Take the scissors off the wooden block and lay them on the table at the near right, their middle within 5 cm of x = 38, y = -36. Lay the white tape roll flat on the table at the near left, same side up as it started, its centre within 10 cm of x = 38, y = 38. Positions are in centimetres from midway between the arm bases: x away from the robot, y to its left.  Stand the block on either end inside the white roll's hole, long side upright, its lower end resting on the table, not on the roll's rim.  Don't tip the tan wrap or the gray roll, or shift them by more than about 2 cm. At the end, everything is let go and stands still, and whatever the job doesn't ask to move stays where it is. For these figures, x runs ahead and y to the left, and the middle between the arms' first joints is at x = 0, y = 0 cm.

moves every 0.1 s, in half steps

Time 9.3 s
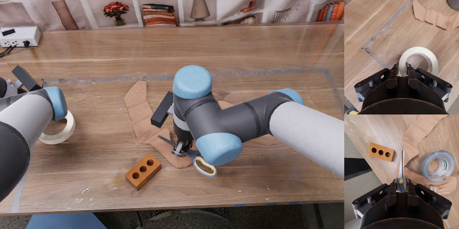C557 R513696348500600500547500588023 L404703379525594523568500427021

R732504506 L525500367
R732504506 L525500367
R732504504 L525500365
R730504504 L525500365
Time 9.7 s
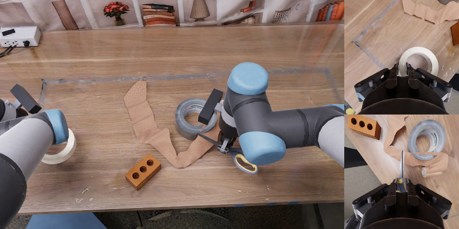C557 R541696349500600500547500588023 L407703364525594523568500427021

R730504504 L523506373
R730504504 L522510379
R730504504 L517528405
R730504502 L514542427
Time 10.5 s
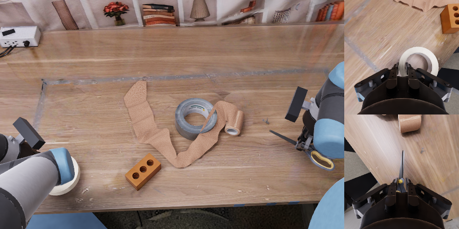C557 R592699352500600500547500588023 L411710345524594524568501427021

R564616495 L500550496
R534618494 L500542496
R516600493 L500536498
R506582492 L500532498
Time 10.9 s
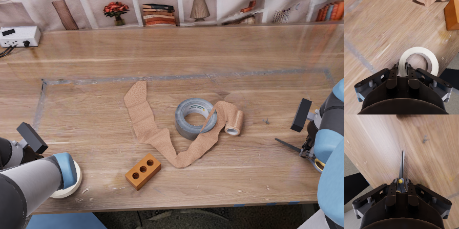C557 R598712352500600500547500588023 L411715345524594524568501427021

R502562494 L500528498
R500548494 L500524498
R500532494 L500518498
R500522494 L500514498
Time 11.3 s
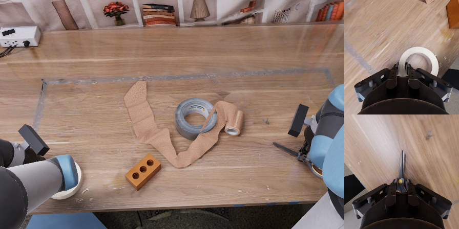C557 R598718352500600500547500588023 L411718345524594524568501427021

R498514494498500500523 L500510498498500498525
R498510494498500500523 L500508498498500498525
R498508494498500500523 L500506498498500498525
R498508494498500500523 L500504498498500500525
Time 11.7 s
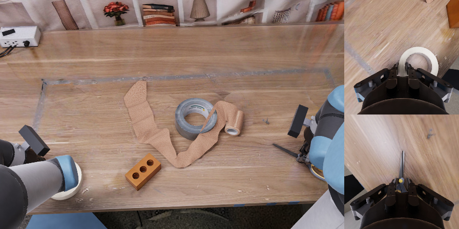C557 R598718352500600500547500588037 L411718345525594524568500427030

R498508494498500500517 L498504498500500500523
R498506494 L498504500500500500508
R498506496
R498504496
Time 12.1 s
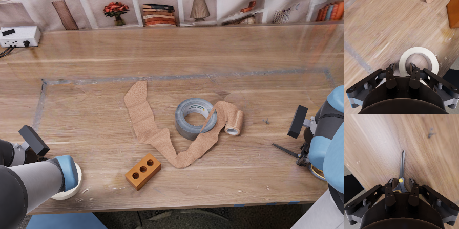C557 R598719352501600500547500588046 L411718345525594524568501427046

R498504496 L500504498
R496504496 L500504498
R496504496 L500504498
R496504496 L500504498
R498504496 L500504498
R498504496 L500504498
R498504498
R498502498
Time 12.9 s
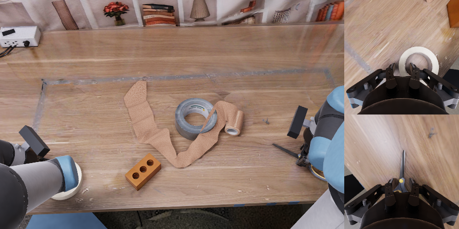C557 R598719351501600500547500588046 L411719345525594524568500427046

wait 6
R500486498 L500476500
R500468498 L500456500
R500430500 L500406500502498498500
R502396502 L500364502504498494500
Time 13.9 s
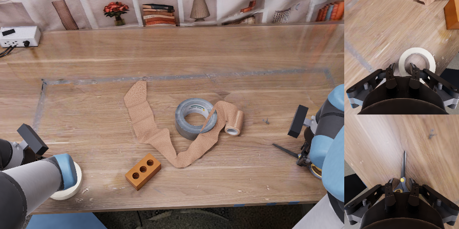C557 R598716351500600499547501588046 L411714344525594524569500427046

R502358504502500500519 L540364494511498491510
R502332504502500500519 L581374486513496487510
R502324504502500500530 L633416475517496485515
R502324502502500500530 L676454465517496483515
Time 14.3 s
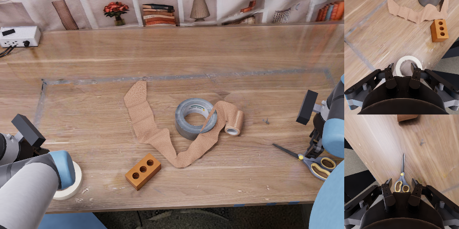C557 R598698351500600499547501588063 L419700343529591528570500428054

R502344502502500500523 L702482459519496481516
R502364502502500500518 L719500453519496481511
R502394502502500500510 L717508451517496481513
R504420502502500500509 L713510451517496483511
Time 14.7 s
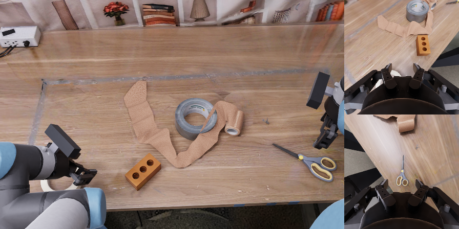C557 R598682351500600499547501588083 L444699338535587536571500429066

R504446502 L687510456515498485510
R504466502 L662508462513498487508
R504480502 L622504470511498489506
R504486504 L589504479506498492500
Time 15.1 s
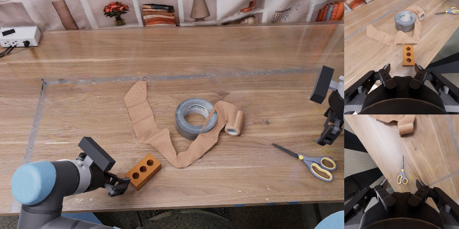C557 R598678351499600499547501588085 L465700334539582541571500430074

R504492504 L557502487504498494500
R504494504 L532502492
R504496502 L518500497
R504498502 L508500498
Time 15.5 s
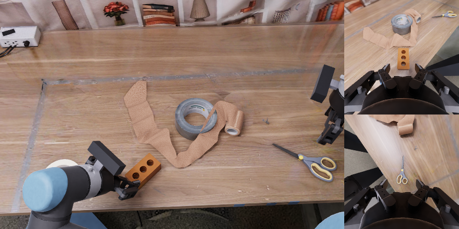C557 R598677351499600499547501588085 L470701333541581542572500430075

R504498502 L504500498
R504498502
R504498502
R502498502
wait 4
L506516506
L511530511500504500500
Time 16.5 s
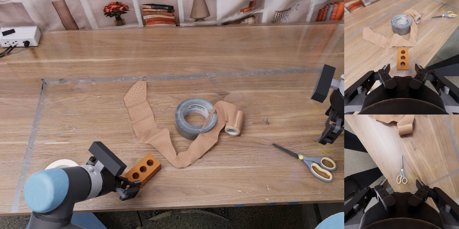C557 R598677351500600500547501588085 L470701333541581542572500431075

L517550515
L523562519
L525566521
L525564523
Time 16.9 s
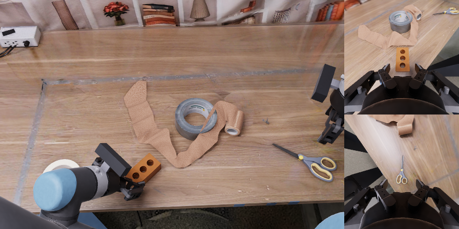C557 R598677351500600500547500588085 L473708334541581542571500430075

L523562523
L523560523
L521552521
L519546519
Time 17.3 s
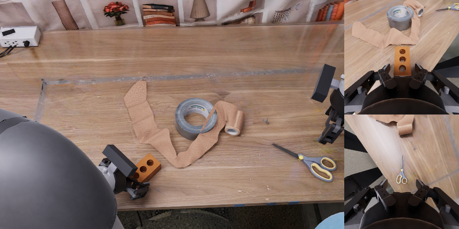C557 R598677351500600500547500588085 L475715337541581541571500429075

L513532513500502500460
L508520508500502500460
L504512506500502500460
L502506504
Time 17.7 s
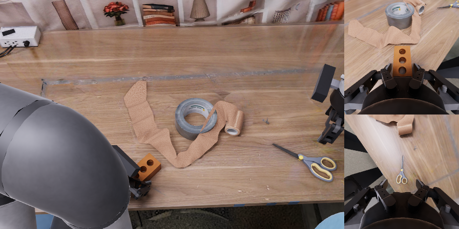C557 R598677351500600500547500588085 L477718338542581541570500429059

L502504502500502500460
L502502502500500500460
L500502502500500500460
L500502502500500500460
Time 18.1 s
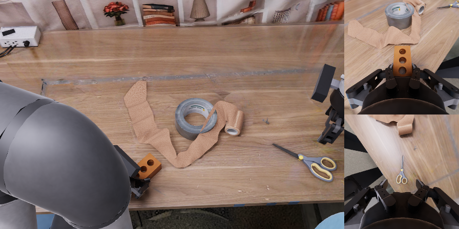C557 R598677351500600500547500588085 L477718338542581541570500429048

L500502502500500500460
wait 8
L500482500
L500462500
L500436500493504514490
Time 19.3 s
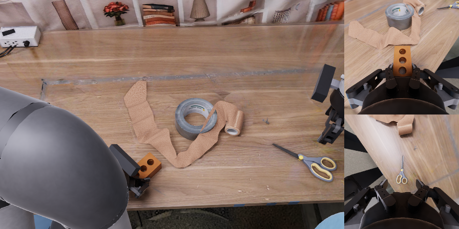C557 R598677351500600500547500588085 L477716338542581541570500429048

L498434500491504516490
L498416500485510527490
L498430498487508525490
L494420498480512537490
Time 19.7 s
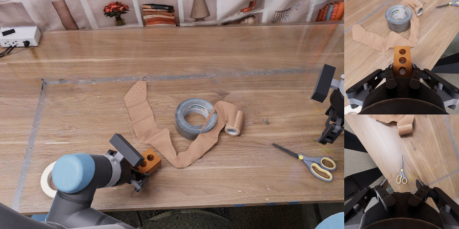C557 R598677351500600500547500588085 L477708339535587536568502427048

L494432496482512533490
L490416495473516549490
L472414495467520560490
L456412494460522572490
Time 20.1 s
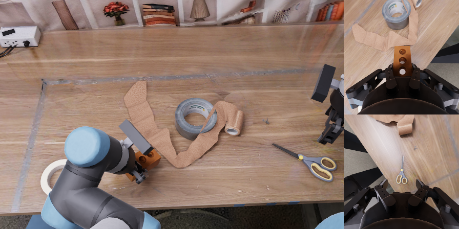C557 R598677351500600500547500588085 L475700338519595524563507423048

L424424492456526580490
L398440491454528584490
L376458492453528586490
L362470493451528586490
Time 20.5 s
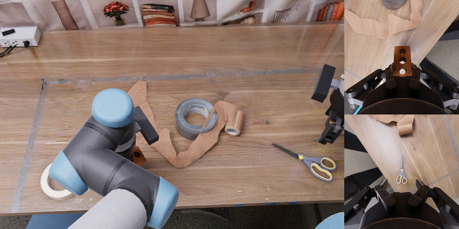C557 R598677351500600500547500588085 L464693337487599505551511415048

L354480494451528588490
L350484496451528588490
L348488496451528588490
L346488498451528588490
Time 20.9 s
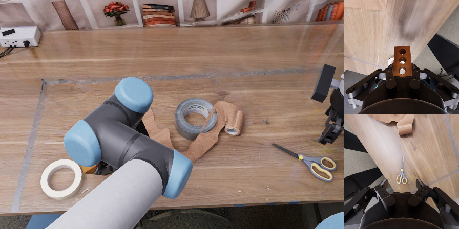C557 R598677351500600500547500588085 L447691337452587490537510408048

L350496498452528582490
L352504498454526578490
L368518499465518556490
L384530500478512539490
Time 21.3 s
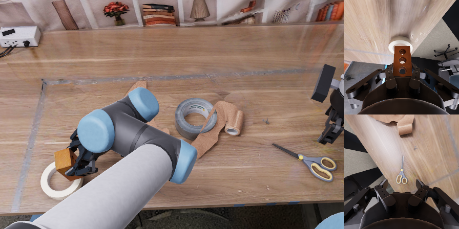C557 R598677351500600500547500588085 L429692336426565482525502403048

L410532501487508521490
L432530498493504510490
L456522498496502504490
L474514499
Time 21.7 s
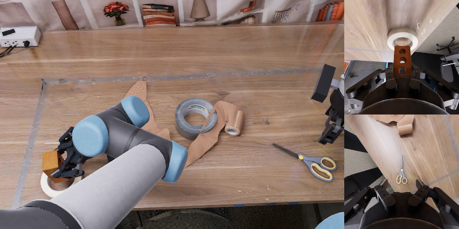C557 R598677351500600500547500588085 L420695337422559482523500403048

L486508497
L492504498
L496502498
L496502498
L496502498
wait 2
L496512498
L496524498
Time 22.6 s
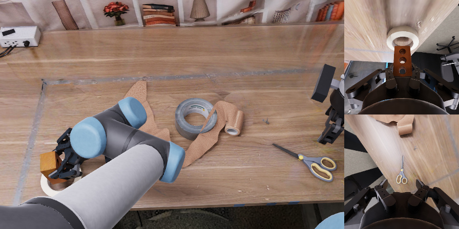C557 R598677351500600500547500588085 L419696337422559481523500403048

L496536498
L498546498
L498546498
L500544498
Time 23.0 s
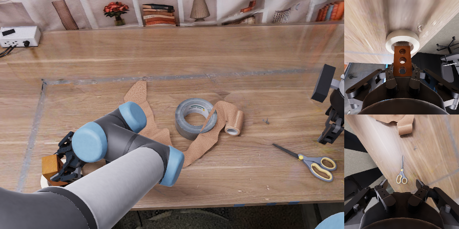C557 R598677351500600500547500588085 L419701336422559481523500403048

L500536500
L500530500
L500524500
L500520500
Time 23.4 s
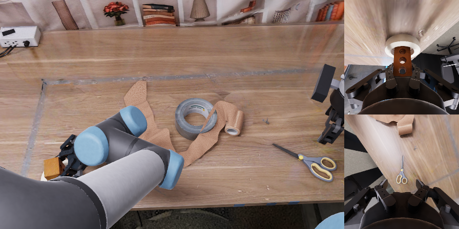C557 R598677351500600500547500588085 L419705336422559481523500403048

L500514500
L500508500
L500504500
hold
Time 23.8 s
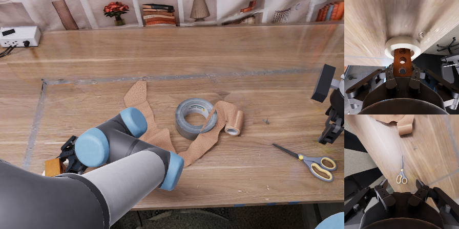C557 R598677351500600500547500588085 L419706336422559481523500403048

hold
L500500500500500502530
L500500500500500502530
L500500500500500502530
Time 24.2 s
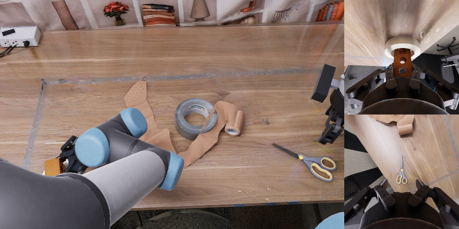C557 R598677351500600500547500588085 L418707336421559481523500403048

L500500500500500500530
L502500500500500500530
L502500500500500500515
hold
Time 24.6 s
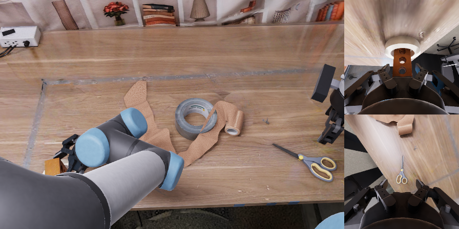C557 R598677351500600500547500588085 L418707336421559481523500403078

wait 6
L514486503
L528472507
L551444513
L569420518
L577392520502500500505
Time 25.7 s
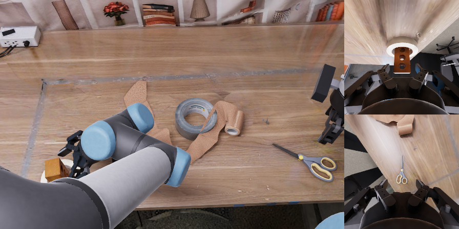C557 R598677351500600500547500588085 L424701337421558481523499403078

L577370520502500500505
L567368518502500500506
L557370513502500498506
L544394510
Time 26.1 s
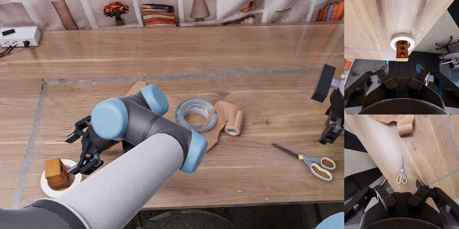C557 R598677351500600500547500588085 L432686339421558481523500403083

L532416508
L520446505
L512466503
L506482502
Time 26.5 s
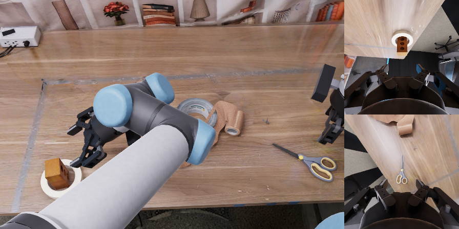C557 R598677351500600500547500588085 L435679340421559481523500403084

L502490502
L502494502
L500496500
L500496500
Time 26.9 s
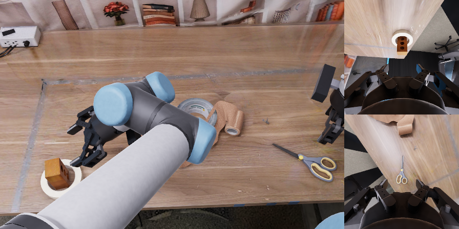C557 R598677351500600500547500588085 L435678340421559481523500403084

hold
hold
hold
hold
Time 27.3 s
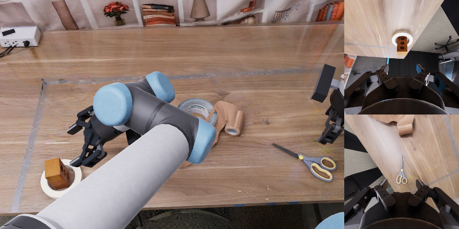C557 R598677351500600500547500588085 L435678340421559482523500403084

hold
hold
hold
hold
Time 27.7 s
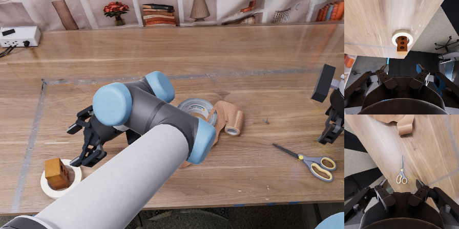C557 R598677351500600500547500588085 L435678340421559482523500403084

hold
hold
hold
hold
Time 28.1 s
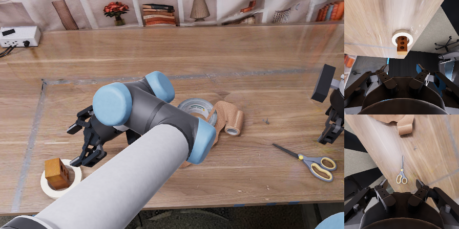C557 R598677351500600500547500588085 L435678340421559482523500403084

done
